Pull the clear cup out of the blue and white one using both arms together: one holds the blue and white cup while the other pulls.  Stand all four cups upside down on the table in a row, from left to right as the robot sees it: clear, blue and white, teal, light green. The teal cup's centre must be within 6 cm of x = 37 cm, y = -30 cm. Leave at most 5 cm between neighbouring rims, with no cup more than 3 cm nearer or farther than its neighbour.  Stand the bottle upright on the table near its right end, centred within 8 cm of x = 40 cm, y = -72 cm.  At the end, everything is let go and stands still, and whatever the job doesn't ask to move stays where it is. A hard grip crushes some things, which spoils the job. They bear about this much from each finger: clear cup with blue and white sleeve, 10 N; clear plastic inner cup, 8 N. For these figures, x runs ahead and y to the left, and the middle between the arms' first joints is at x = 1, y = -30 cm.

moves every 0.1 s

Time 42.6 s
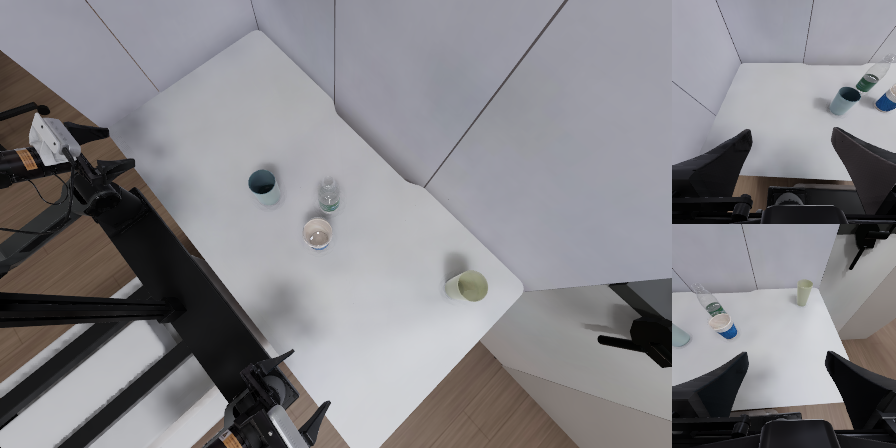C574 R486648221566556551561499421100 L381649338561558555568498427100

R502491507498496501500 L507496505498502502500
R503483514497493502500 L514492510495503503500
R506474524495489502500 L524489514493505504500
R509469531495487502500 L530487517494505504500
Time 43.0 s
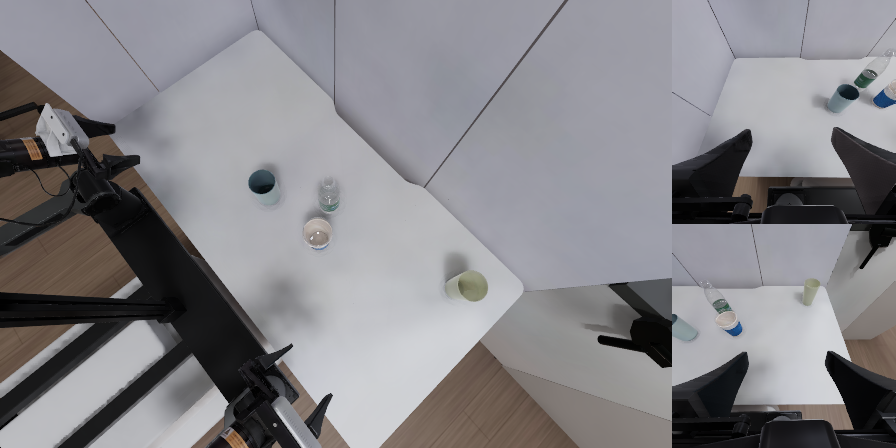C574 R487644225559561553567499426100 L385648341559564549566497425100

R512467535495485501500 L533487517494505504500
R513470538496486501500 L538491515494506505500
R514473540496486501500 L542495513495507505500
R515476540496487500500 L545498513495507506500
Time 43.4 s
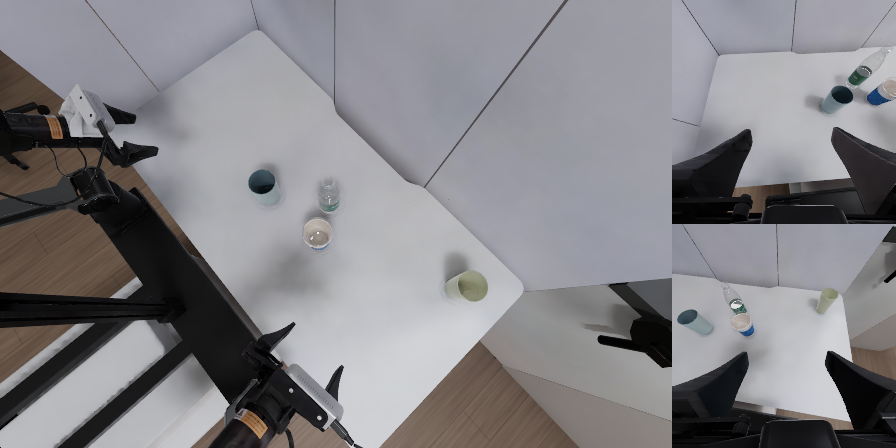C574 R490636237548566557578498437100 L397647345558572539560496420100

R511482532497490500500 L534497509497504504500
R510485533498490500500 L535500507498504503500
R511487537497490500500 L538504504497505504500
R513486543497489500500 L544508503497506505500
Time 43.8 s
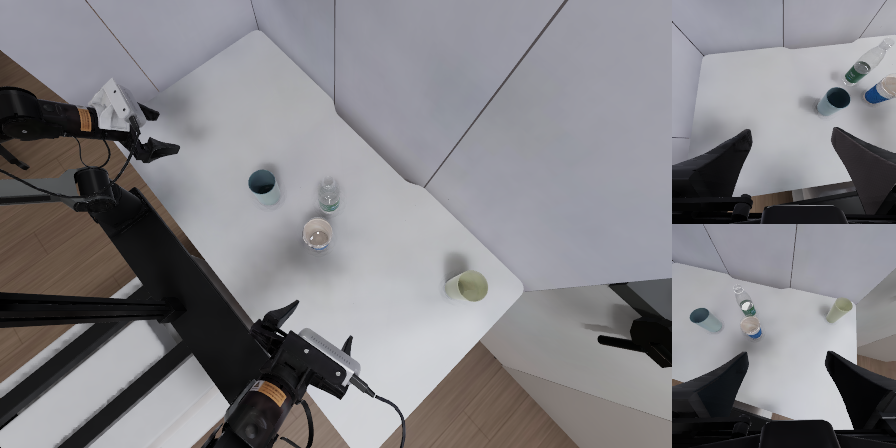C574 R493632247540570559585497447100 L408649347555577533555497417100

R511488534498492500500 L535505501498505503500
R511491535498492500492 L535508498498505503500
R510494539498491500492 L537511496498505503500
R510495545498489500500 L543515494498506504500
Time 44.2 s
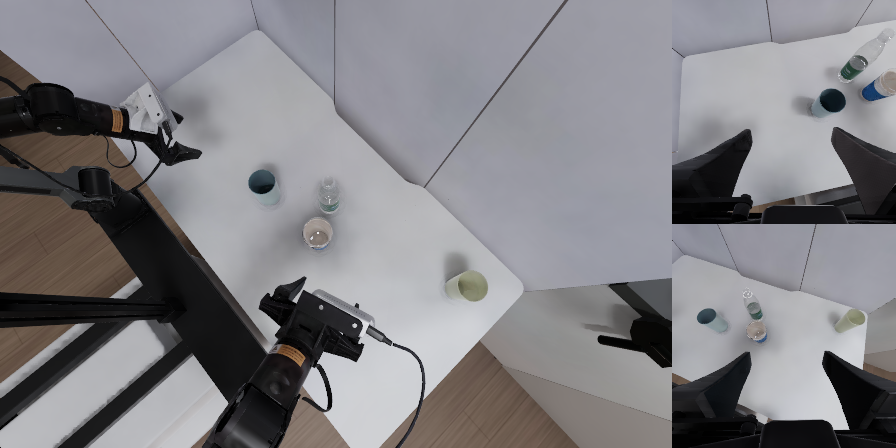C574 R496631258532574560589497455093 L419653346552581528550497413100

R508496536499492500500 L534510496499505503500
R507498537499492500493 L533512493499505503500
R507501540498492500493 L534516490498505503500
R507502546498490500500 L538520487498506504500
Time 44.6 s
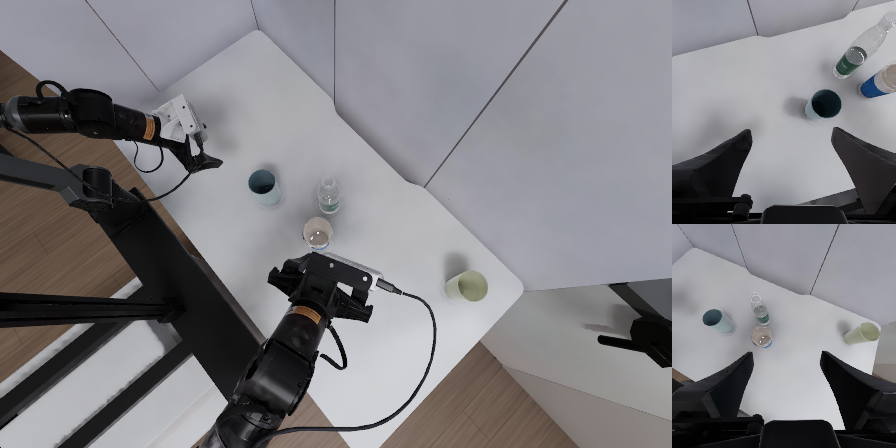C574 R498632270525577559593498463086 L429659343548585523545499410100

R506501536499492499500 L530515490499505502500
R505505536499493500492 L529516488499505502500
R504505539499492500492 L529519485499505503500
R504508545499491500500 L532523482499506504500
